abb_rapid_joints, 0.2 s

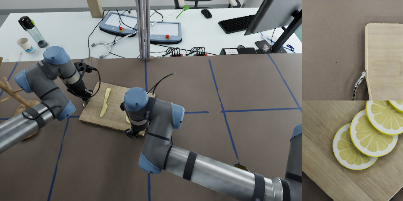R joints 30 -31 59 -79 110 40, 496 21 15, -1 -1 -100, 47 -88 1, 55. L joints -53 -136 -51 -116 -124 -31, 693 314 25, 0 0 -100, -30 -95 0, 7. Camera 230 -11 759, 51 -2 -86, -5 -100 0
T_ROB_R: MoveAbsJ [30.1,-30.8,59.4,-79.2,109.6,39.7], vmax, fine, tool0;
T_ROB_R: g_MoveTo 55.0;
T_ROB_L: MoveAbsJ [-52.9,-136.4,-51.2,-115.9,-124.1,-31.2], vmax, fine, tool0;
T_ROB_L: g_MoveTo 6.9;

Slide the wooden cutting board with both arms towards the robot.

T_ROB_R: MoveAbsJ [30.5,-31.2,61.3,-80.3,109.4,39.5], vmax, fine, tool0;
T_ROB_R: g_MoveTo 15.7;
T_ROB_L: MoveAbsJ [-52.6,-136.0,-53.0,-115.0,-124.3,-31.2], vmax, fine, tool0;
T_ROB_L: g_MoveTo 0.0;
